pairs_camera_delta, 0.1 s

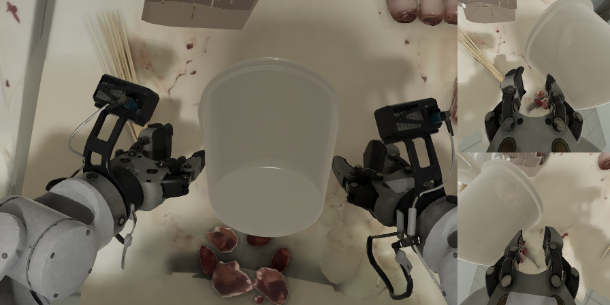R 152 10 867, -46 -45 76, 88 -18 43, 42. L -53 -2 872, 55 -38 75, 84 29 -47, 41. Camera 995, 0 -24 -97

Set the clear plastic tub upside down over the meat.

R: position x=-16 y=+28 z=-18 rotation rx=-8.6 ry=-2.6 rz=-1.4 grip=+4 | L: position x=+7 y=+28 z=-19 rotation rx=-8.5 ry=+1.3 rz=+1.7 grip=+4
